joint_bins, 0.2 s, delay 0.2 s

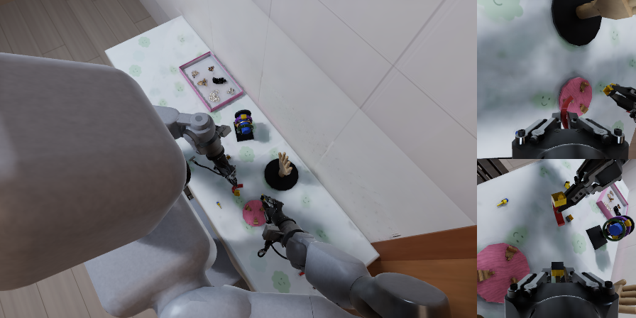R joints 37 54 -132 111 9 6 22, 323 -30 115, 15 73 -67, 63 45 63, 18. L joints 68 -40 -4 -125 -136 29 -59, 260 74 116, 8 -55 -83, 34 -77 55, 9. Camera 107 -174 1105, 21 31 -93, 83 -56 0

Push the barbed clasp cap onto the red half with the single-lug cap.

129 132 128 129 119 125 129 0 113 130 143 129 128 133 128 0
